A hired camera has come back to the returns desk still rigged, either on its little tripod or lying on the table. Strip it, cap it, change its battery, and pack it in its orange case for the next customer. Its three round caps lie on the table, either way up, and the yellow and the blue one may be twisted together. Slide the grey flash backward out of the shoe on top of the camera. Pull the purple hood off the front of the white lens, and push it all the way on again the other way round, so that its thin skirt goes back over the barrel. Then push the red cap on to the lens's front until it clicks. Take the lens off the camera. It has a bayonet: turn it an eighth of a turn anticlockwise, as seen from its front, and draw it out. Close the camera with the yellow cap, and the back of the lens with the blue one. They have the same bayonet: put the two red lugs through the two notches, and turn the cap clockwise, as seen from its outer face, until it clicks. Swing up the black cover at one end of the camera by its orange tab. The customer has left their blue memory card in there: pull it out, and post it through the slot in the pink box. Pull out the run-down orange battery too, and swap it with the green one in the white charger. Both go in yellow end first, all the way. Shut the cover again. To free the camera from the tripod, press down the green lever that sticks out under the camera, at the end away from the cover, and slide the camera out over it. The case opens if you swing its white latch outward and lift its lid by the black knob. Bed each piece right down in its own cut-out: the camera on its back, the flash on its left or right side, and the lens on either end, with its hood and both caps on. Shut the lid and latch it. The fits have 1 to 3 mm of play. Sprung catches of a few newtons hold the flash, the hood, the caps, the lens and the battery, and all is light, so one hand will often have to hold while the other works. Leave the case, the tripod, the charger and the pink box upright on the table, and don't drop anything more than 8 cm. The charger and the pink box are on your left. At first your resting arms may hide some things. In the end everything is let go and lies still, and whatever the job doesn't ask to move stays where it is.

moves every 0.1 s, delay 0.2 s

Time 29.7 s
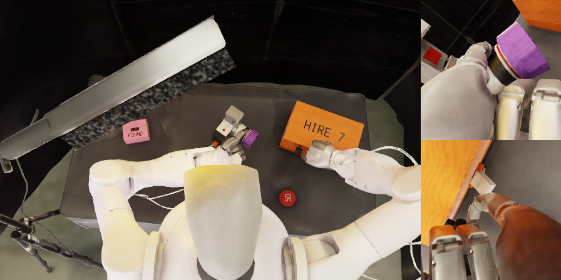C570 R595797341520593531583501444000e616679282 L531788360581500559499600501053e425740303

R496516490
R495514487
R497511490e495503508 Le500494504
R498508493e493501510 Le500494504
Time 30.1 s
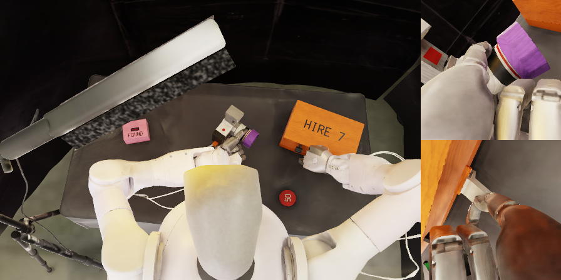C570 R594805339519593531583501444000e614683287 L530787360581500559499600501053e425740303

R499498495
R499490496
R497481495499499500514
R494474491498498500510
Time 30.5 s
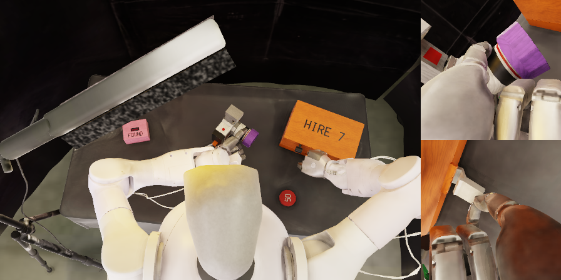C570 R594806336520593531583501444000e613683289 L530787360581500559499600502053e425739304

R485471498499496500525
R479471505500495500520e481472503
R477474517501494498521e476477510
R475477527503493496513
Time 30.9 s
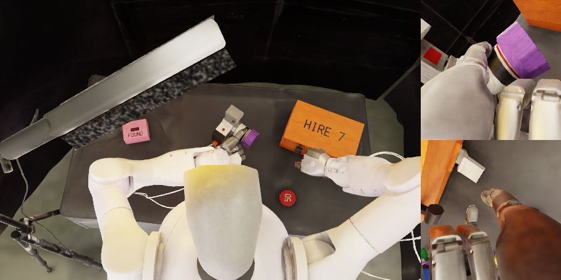C570 R589795334518594530585500447023e610674286 L530787360581500559499600502053e425738304

R484487525503494496507
R493495521503495496500
R497499510502497497500
hold
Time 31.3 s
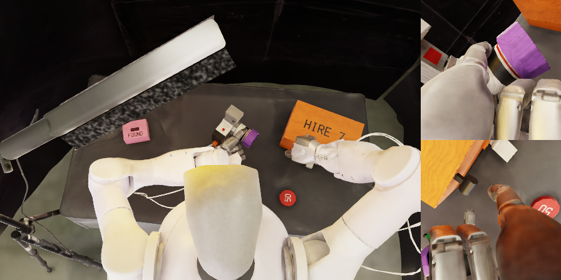C570 R580787344520592535589498455039e602667290 L530787360581500559499600502053e425738304

hold
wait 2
R502504503
R503508505 L500501500
R503514507 L502501503
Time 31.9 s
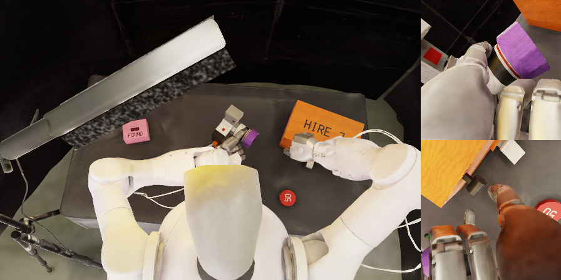C570 R580787345521591536590497457040e601668291 L530787360581500559499600502053e425738304

R504518508500501501500 L504501506
R503514505 L506500506
R502510503e493506510 L506500506
R501505502500500500476e491502508 L506500506
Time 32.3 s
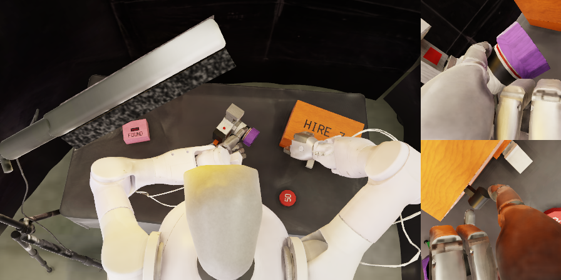C570 R582793348521591536590497456040e601673295 L531788362581500559499600502053e426738305

R500501500499500500476 L506500506
R499499500500500500492 L505496505
R499500500 L504493503
L503493503
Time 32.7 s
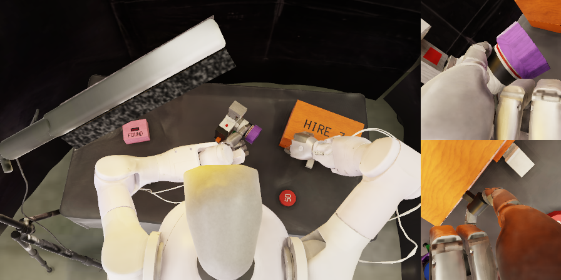C570 R582795349521591536590497456023e599674297 L534787364581500559499600502053e429738306

L503493503e502491506
R501493502 L502496502e502491505
R502486504
R504474510502500499500
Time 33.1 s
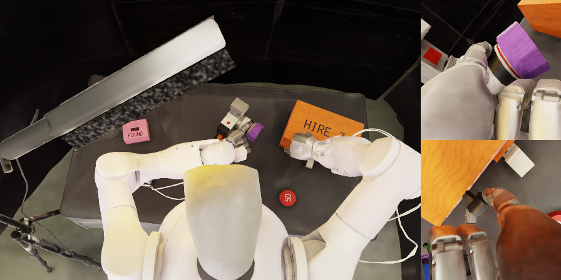C570 R582795349521591536590497456023e599673297 L535784366581500559499600502053e430736308

R506464515504500498500
R509461521505500498500
R511462525505500498500
R513464530506500497500
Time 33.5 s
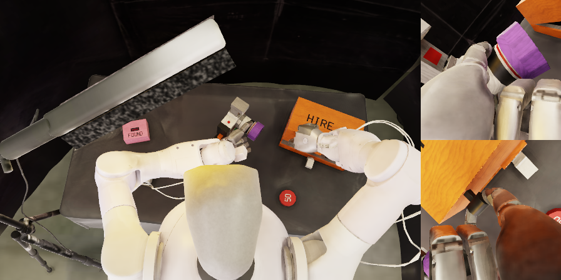C570 R584782354522589539590497456023e598667293 L535784366581500559499600502053e430735308

R514467533507500497500
R515472535508500497500e505500496
R516475537508500496500e508505498
R517480540509500496500 Le500494503
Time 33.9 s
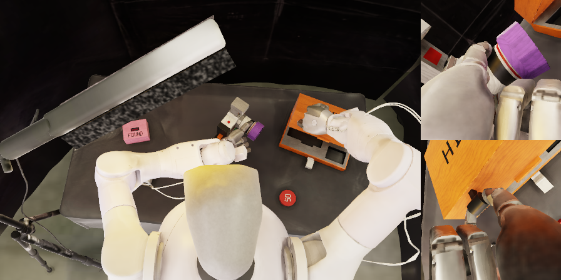C570 R590767368526584547590497456023e597662290 L535784366581500559499600502053e430735309

R518485541510500496500 Le500494503
R518491542510500496500
R519494544511500495500
R518500542511500495500
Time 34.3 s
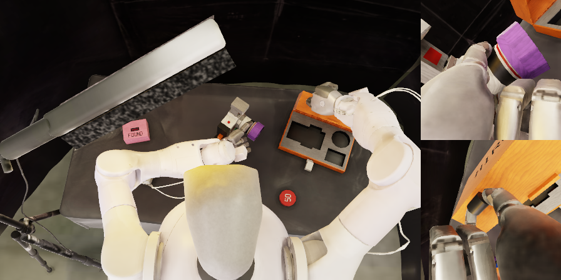C570 R598759385531575559590498456023e598667293 L535784366581500559499600502053e430734309

R518505541512500495500e499531518
R516509536511500495500e498532517
R515510531510501496500
R510510525509501497500
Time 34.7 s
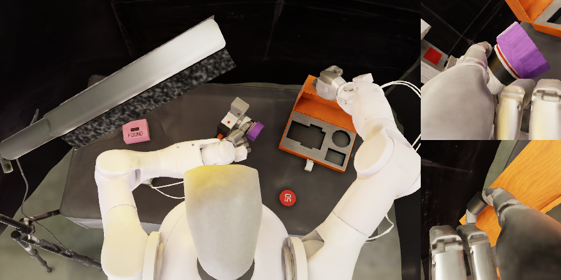C570 R605760404535561571590499456023e597678300 L535784366581500559499600502053e430734309

R508510520507500497500
R506507514505500498500
R504505509504500499500
R502502504e494505505
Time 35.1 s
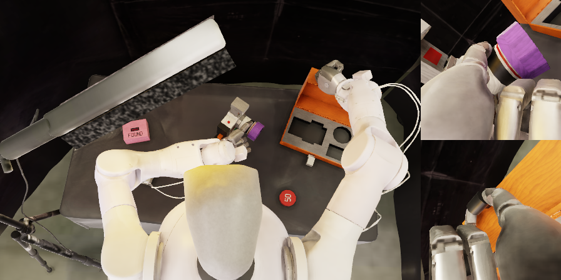C570 R610764414539550577589500455023e595690306 L535784366581500559499600502053e430734309

Re494500503
hold
hold
hold
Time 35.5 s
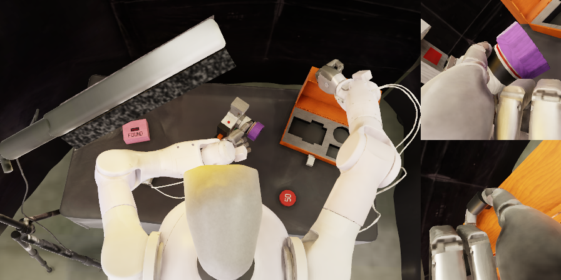C570 R611764416539548579589500455022e593692307 L535784366581500559499600502053e430734309

R500500501500500500522 L500498500
R500500501500500500522 L500495500
R499500500500500500510 L501491497499501498490
L502488494497501496490
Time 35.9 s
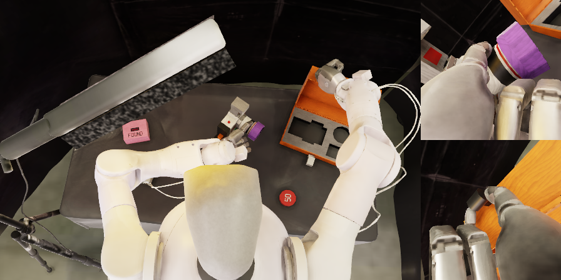C570 R611764416539548579589500455034e593692307 L535784366581500559499600502053e430734309

R498497496 L506488486493502492490
R496494491 L510489479489503488490
R489489489496505502500 L512491476487504486490
R482487489492510504500 L512492475488504485490
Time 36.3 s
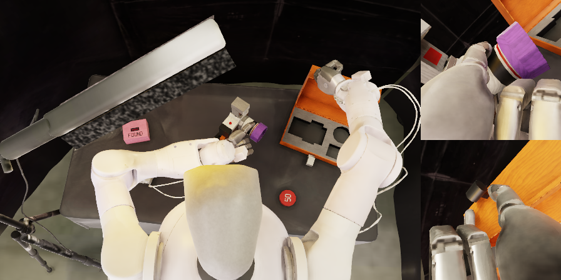C570 R610764414539548579590500456039e593689307 L538778361582497557509599494053e428733308

R473489495487518508500 L513494475488504485490
R469493500481525511500 L513495475487505485490
R466498499479526513500 L514496475488506484490
R467503496480526514500 L514497476489506484490
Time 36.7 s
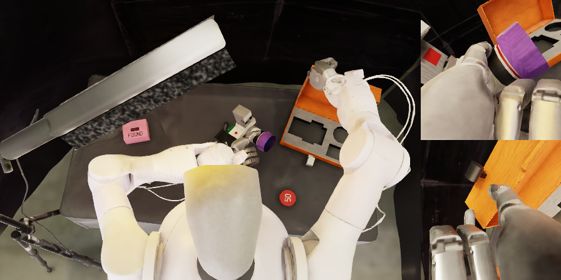C570 R601760411549564559577499436039e590680306 L543775351584488553530592474053e425736306

R469509490479526515500 L513498475488506484490
R471513486479526515500 L513498475488506484490
R472516481480526516505 L513499475489506484490
R472518477480526517505 L512500475490507484490
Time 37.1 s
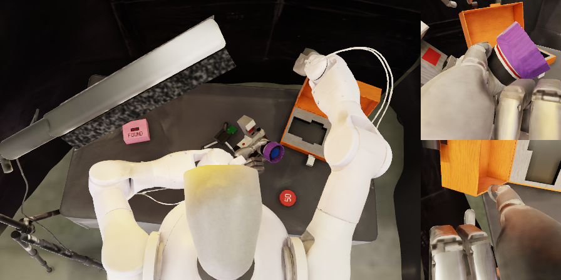C570 R588762408547587513546488412039e582683310 L549774340584476549548576456053e425741303

R475520473480526517500 L511501474489507484490
R476522469480526518500 L511500474489506484490
R478521466480525518500 L510500474490506484490
R479521462480524519500 L508501474490507483490
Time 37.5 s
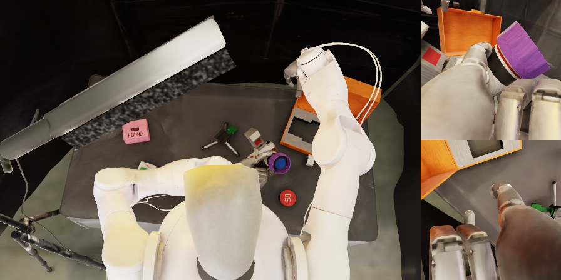C570 R576770396519593470514467407043e579692313 L554774330581463546559555441053e427747299

R480520458479524520500 L505501480492505487490
R482518455479524520500 L504500485495503492490
R483514452478523520500 L502499492498502496490
R484511449478522520500 L501499497
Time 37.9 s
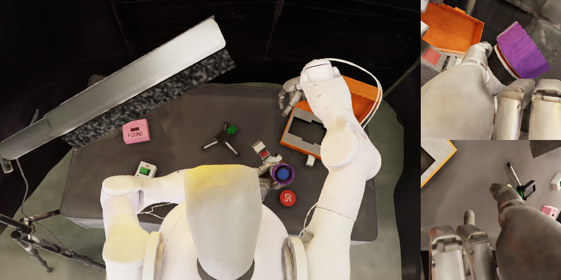C570 R567779378476578443494440420043e587697311 L557774321575452545563534431053e430753295

R485507447478521520500
R486502446478520520500 Le500495505
R490499459483514514500 Le500495506
R494498473489509509500
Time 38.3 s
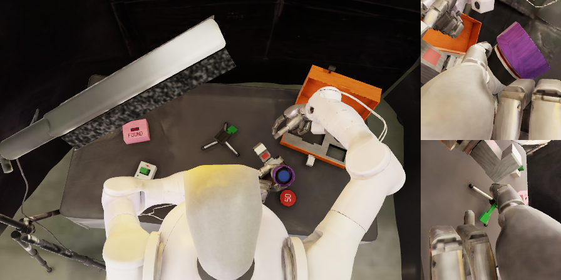C570 R559783355435542436495415448043e601698303 L557774320575451545563532430053e431754295

R496498487495505505500
R500500498
hold
hold
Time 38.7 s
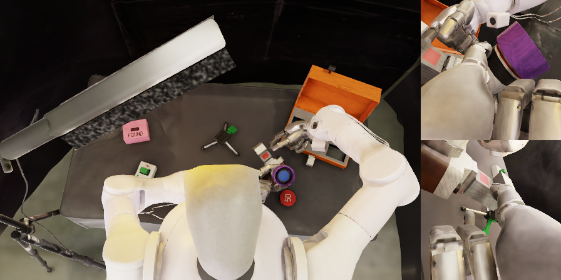C570 R556782345424525440500408461043e608698298 L557774320575451545563532430053e431753296

hold
hold
R496501497
R493502494500500499500
R490504492
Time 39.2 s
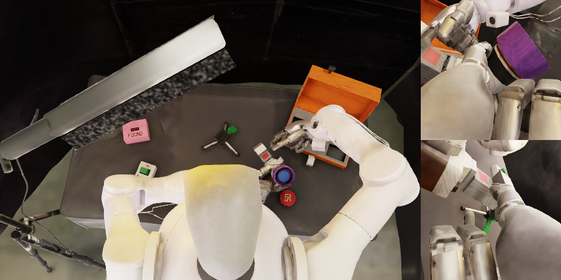C570 R556783345424525440500408461043e608698298 L557774320575451545563532429053e431752296

R486505490
R489504491
R494502495
R497501498500500499473
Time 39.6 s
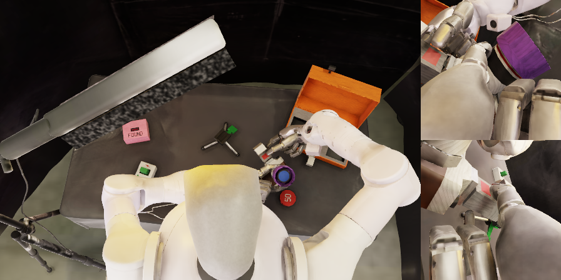C570 R551784341424526440499408461043e608697298 L557774320575451545563532429053e431752296

R499500500500500499473
R500500500500500500492
R501500500500500500492
R501500500500500500492
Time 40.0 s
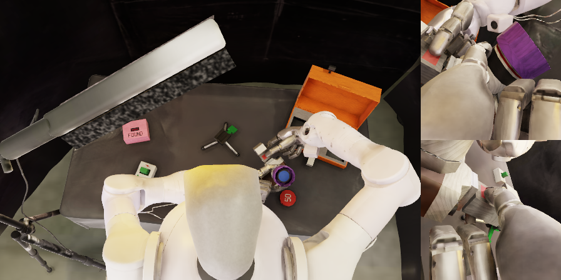C570 R550785340424526440499408462028e608697298 L557774319575451545563532429053e431752296

R500503501
R500505502
R500510504 Le500495505
R500513506 Le501495506
R500514506
R500515506
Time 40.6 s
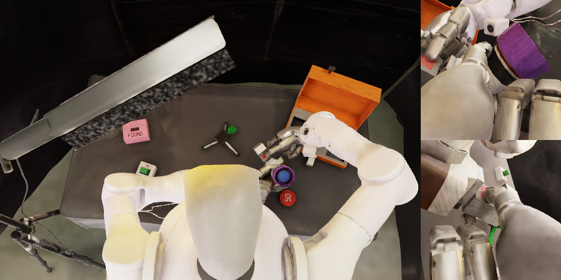C570 R550788342424526440498408461028e606699299 L557774319575451545563532429053e431752297

R496512509
R493508512
R492503510
R493500508
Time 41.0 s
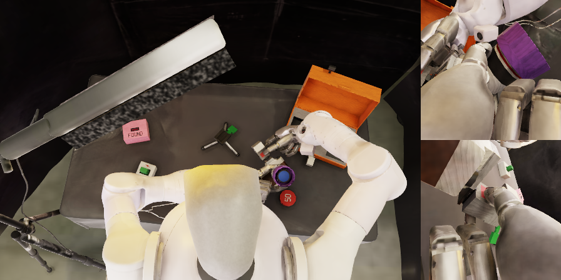C570 R549793346424527440498408461028e603704302 L557774319575451545563532429053e431751297

R496499504
hold
hold
hold
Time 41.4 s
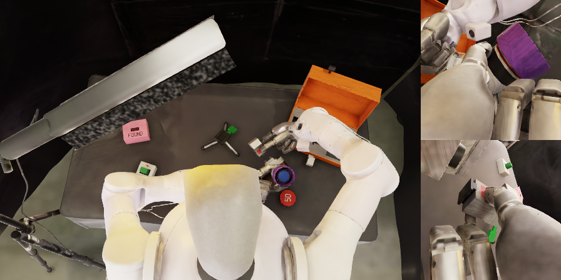C570 R547793348424526440498408461028e600705304 L557774319575451545563532429053e431751297

hold
R512502504504504494490
R524505508507507488490
R543504510511509478490
R558503509515510470490
R564497505516506470490
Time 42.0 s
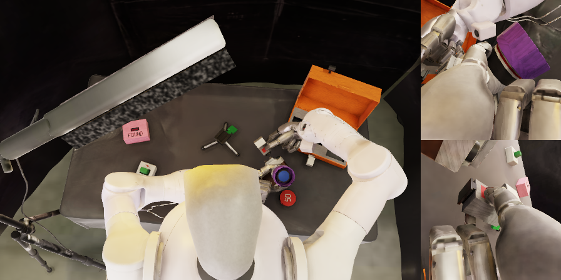C570 R555795351426542448482413455028e604700301 L557774319575451545563532429053e431751297

R565495499515501470490
R564495496514496473490 L498505510495497499490
R563495494512492476490 L495511519491495498490
R564499495512488479490 L491517534485491496490
